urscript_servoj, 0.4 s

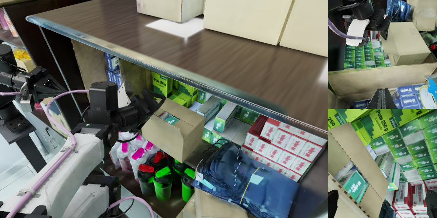R joints 34 37 18 -3 34 -49, 266 -243 206, 95 -3 -31, 26 -49 84, 89. L joints -76 50 22 14 -15 87, 122 8 233, 48 -84 -23, -11 20 -97, 0. Camera -81 -580 611, 58 50 -65, 64 -77 -1
servoj([0.6004, 0.6427, 0.3203, -0.0570, 0.5913, -0.8542]) # right
rq_move(1) # right
servoj([-1.3190, 0.8694, 0.3852, 0.2444, -0.2664, 1.5136]) # left
rq_move(255) # left

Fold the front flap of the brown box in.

servoj([0.4230, 0.8827, 0.4488, 0.0091, 0.3904, -0.9221]) # right
rq_move(0) # right
rq_move(254) # left
